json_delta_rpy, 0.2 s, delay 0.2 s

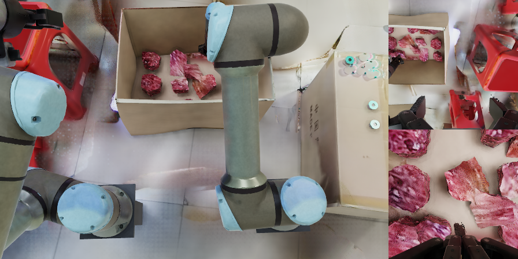R 652 -103 163, 0 0 -100, 8 100 0, 0. L 368 322 814, 48 0 -88, 0 100 -1, 87. Camera -47 4 1377, 29 -1 -96, -4 -100 0

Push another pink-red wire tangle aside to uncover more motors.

{"right": {"position": {"x": -0.7, "y": 1.6, "z": -2.6}, "rotation": {"roll": 0.0, "pitch": 0.1, "yaw": -0.5}}}
